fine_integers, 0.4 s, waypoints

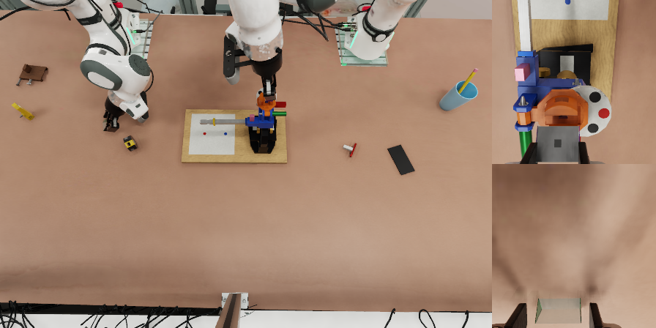R 371 -511 21, 15 -62 -77, 97 23 1, 55. L 409 94 302, -1 19 -98, -100 -1 1, 38. Camera 840 27 936, -32 0 -95, -1 100 0
37149,-51098,2085,15793,19847,-5576,5533,40899,9375,30156,-21308,21153,2150,3768

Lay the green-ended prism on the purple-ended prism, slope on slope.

37147,-51099,2089,15783,19852,-5570,5553,40857,9176,30095,-21316,21376,2043,0
